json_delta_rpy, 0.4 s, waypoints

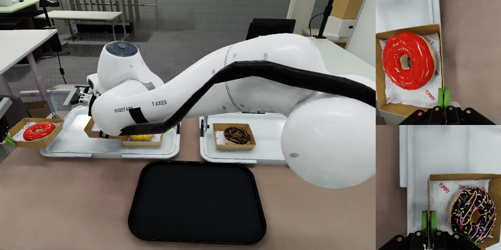R 522 268 88, 26 38 -89, 96 0 28, 4. L 462 537 94, 28 -28 -92, -96 1 -29, 3. Camera -83 -5 546, 82 1 -57, 2 -100 1

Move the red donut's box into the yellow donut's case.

{"right": {"position": {"x": 17.2, "y": 34.0, "z": -22.0}, "rotation": {"roll": 0.1, "pitch": 0.0, "yaw": 0.0}, "grip": 0.00}, "left": {"position": {"x": 0.7, "y": 13.9, "z": 0.0}, "rotation": {"roll": -0.1, "pitch": 0.2, "yaw": -0.2}, "grip": 0.00}}
